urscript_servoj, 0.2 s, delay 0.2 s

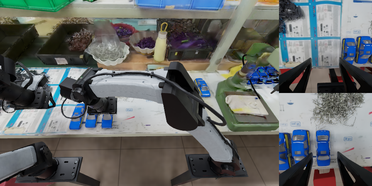R joints 70 135 119 -69 20 68, 217 121 63, 35 -3 -94, 1 -100 4, 63. L joints 22 63 45 -54 8 20, 217 371 104, 33 -2 -94, 0 -100 2, 69. Camera -92 -7 552, 63 -3 -77, -2 -100 2
servoj([1.2267, 2.3499, 2.0683, -1.1976, 0.3485, 1.1928]) # right
rq_move(91) # right
servoj([0.3811, 1.0957, 0.7831, -0.9466, 0.1382, 0.3489]) # left
rq_move(75) # left

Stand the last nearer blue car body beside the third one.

servoj([1.1589, 2.0539, 1.7135, -1.0886, 0.3335, 1.1335]) # right
rq_move(73) # left
